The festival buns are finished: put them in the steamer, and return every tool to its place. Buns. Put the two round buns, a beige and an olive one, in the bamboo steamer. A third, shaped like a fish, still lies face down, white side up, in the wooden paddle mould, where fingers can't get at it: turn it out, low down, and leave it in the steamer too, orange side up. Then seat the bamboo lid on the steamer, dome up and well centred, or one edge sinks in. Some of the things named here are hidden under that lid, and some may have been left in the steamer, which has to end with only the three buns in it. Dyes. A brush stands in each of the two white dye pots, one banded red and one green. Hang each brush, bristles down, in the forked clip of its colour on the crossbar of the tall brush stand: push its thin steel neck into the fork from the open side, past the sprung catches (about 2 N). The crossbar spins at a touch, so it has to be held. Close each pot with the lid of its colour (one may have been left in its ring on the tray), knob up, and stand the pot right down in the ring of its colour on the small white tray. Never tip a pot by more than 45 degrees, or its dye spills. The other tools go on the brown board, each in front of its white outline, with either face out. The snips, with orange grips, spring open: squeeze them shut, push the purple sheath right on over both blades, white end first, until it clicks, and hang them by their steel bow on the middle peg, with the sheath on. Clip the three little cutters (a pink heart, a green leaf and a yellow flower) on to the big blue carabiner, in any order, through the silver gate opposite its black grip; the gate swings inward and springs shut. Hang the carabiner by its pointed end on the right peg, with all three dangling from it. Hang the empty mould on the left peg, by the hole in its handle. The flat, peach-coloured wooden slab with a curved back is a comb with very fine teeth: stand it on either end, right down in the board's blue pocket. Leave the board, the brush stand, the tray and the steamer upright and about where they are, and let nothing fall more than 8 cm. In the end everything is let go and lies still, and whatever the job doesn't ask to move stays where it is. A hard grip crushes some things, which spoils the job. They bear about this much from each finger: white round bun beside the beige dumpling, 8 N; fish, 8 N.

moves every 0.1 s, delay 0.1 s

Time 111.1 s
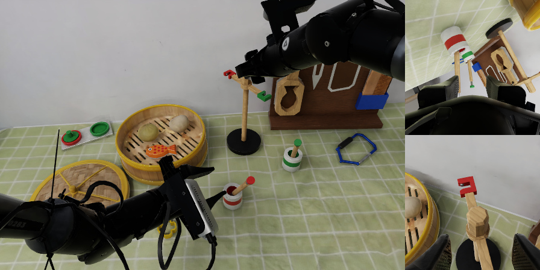C544 R521576373470565570592500539042 L500608331575533557460454579041

L504508490500504497500
L504508490499504498500
L504508491499504498500
L502506492499503498500
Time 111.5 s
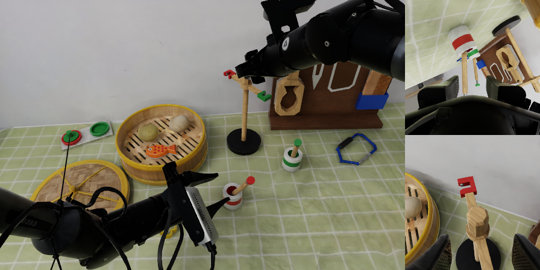C544 R521576373470565570592500539042 L502610329578531554462455581041

L501504494
L499503496
L498503496
L498503496
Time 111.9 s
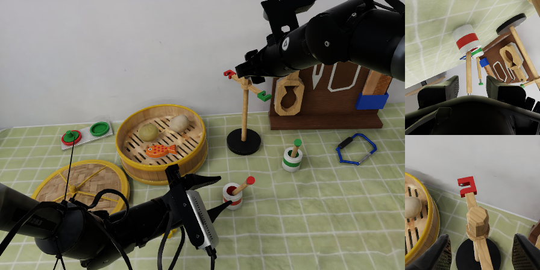C544 R521576373470565570592500539042 L502611328580530552463456582041

L498503496
L499502498
hold
hold
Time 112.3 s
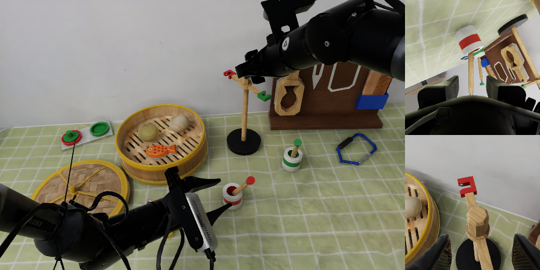C544 R521576373470565570592500539042 L502611327580531552463457582041

hold
R497506505 L510504506
R495511509 L519507512
R494511510 L519506514
R493513512 L518504515
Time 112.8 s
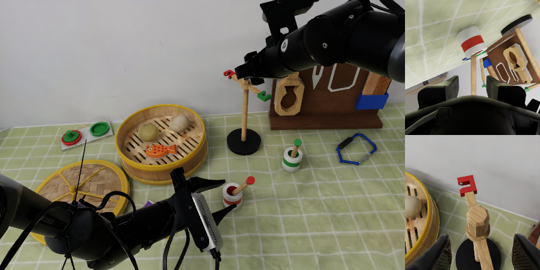C544 R520577374470566570592500539042 L505613328580531551464457583041

R493511513 L515505514
R493510513 L515505513
R493509512 L512504512
R495506509 L509502510
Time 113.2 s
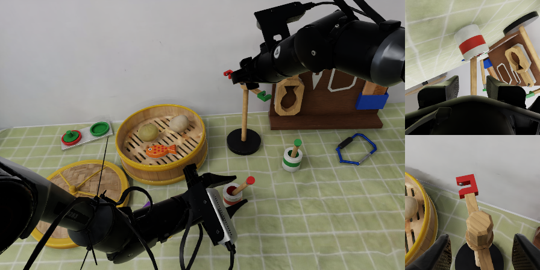C544 R519582377470566569592500539042 L510615331580530551464457583041

R496505509 L505501507
R496504509 L502500505
R495505509 L501500504
R495506509 L501499504
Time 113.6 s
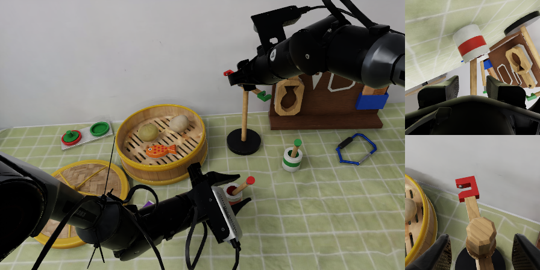C544 R518583378470566569592500539042 L512616332580530551464457583041

R495506509 L501499504
R496504507 L501499504
R497502506 L501499503
R498500504 L500499501500500500491
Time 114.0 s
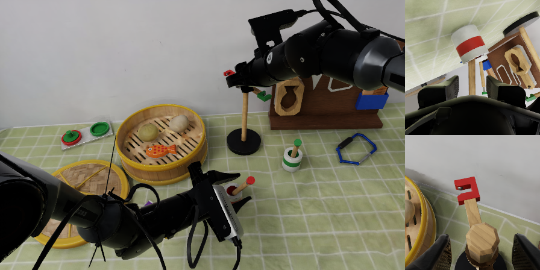C544 R517585380470566569592500539042 L512616333580531552463456582041

R498499504 L500500500500500500491
R498499504 L500500500500500500485
R498499504 L500500500500500500489
R499500503 L500500500500500500494
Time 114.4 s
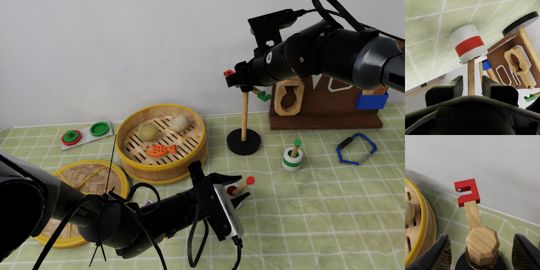C544 R517585380470566569592500539042 L512616334580531552463456582025

hold
hold
hold
R500500500500500501491 L500500500500500500491
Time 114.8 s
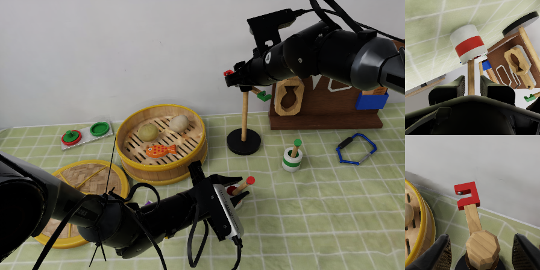C544 R517585381470565570592500539042 L512616334580531552463456582022

R500500500500500501491 L500500500500500500491
R500500500500500500490 L500500500500500500487
R500501499499500500494 L500500500500500500489
L500500500500500500492
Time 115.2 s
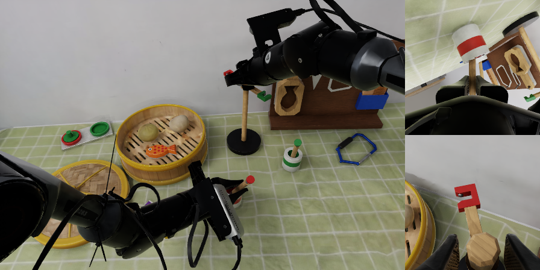C544 R517585381470565570592500540030 L512616334580531552463456582009

L500500500500500500492
L500500500500500500495
hold
R501501500499500500491
R501501500500500500491
R501500500500500500484
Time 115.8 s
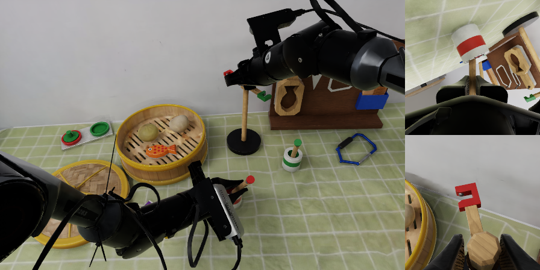C544 R517585381470565570592500539022 L512616334580531552463456582009

R500500500500500500486
R500500500500500500487
R500500500500500500492
R500500500500500500492
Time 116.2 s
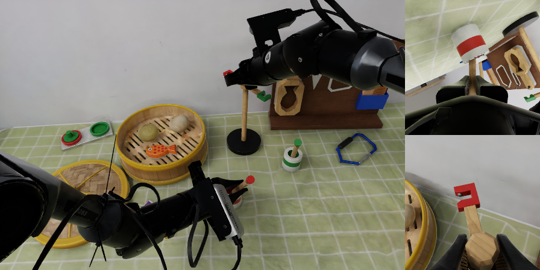C544 R517585381470565570592501539019 L512616334580531552463456582009

R501501500500500500492
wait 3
R499501499500492499490 L502487498
R499500499500484499490 L504475495
R498501499500478499490 L506463498499500498492
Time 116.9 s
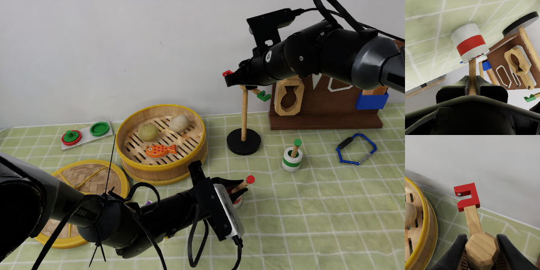C544 R516585381467565568590500544019 L512614333579531552463456582009

R498501498500476500490 L507458502498500496492
R498500498500478499490 L507467517496499494492
R497500498500480499490 L506477530494499492492
R497500498500482499490 L503485539492499490492
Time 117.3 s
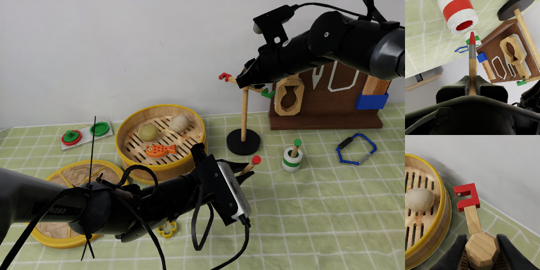C544 R516585381451565558577501564019 L515603336580529552460461583009

R498501498500487500490 L498492543490498490492
R498501498500493500490 L495497543489498491492
R499501499500497500490 L493497543490498492492
L494498528493499495492
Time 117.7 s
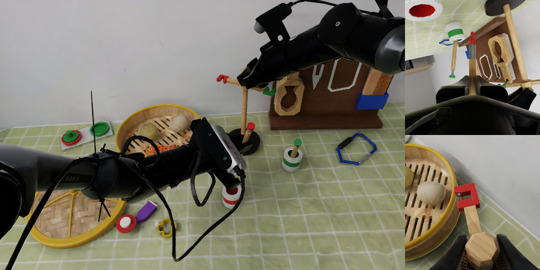C544 R516585380444565552569501573019 L515600350582525552454474585009

L491499528493499496492
L488500532492498496492
L485500539491498495492
L487501528493498496492
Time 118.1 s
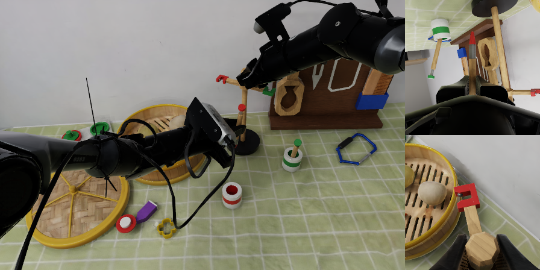C544 R515585380444565552568500573019 L513599361582524551451484586009

L485503527493498497492
L484503528493498497492
L483502529493498497492
L483502526494497498492
